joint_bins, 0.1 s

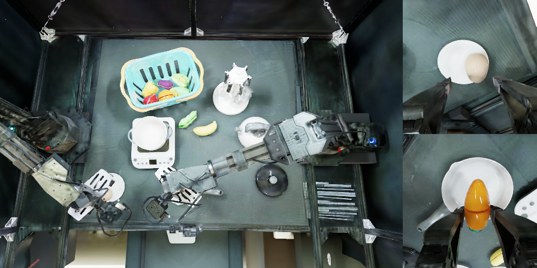R joints 18 39 -26 0 76 -30, -170 31 65, -1 0 -100, 66 75 -1, 34. L joints -48 -5 40 0 55 -14, -192 292 69, 2 2 -100, -82 57 0, 60. Camera -197 -25 908, 23 -1 -97, 0 -100 1

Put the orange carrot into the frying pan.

128 128 128 128 127 128 0 128 128 128 128 128 128 255
